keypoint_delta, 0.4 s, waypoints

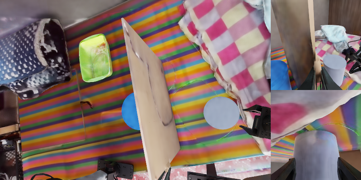R 147 794 -20, -60 78 14, -26 -2 -97, 61. L -115 573 -175, 38 0 93, 93 -1 -38, 9. Camera 871, -35 93 13, 94 35 0

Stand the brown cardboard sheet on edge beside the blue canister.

R500500500499499496501500504 L500502501487500505503499498
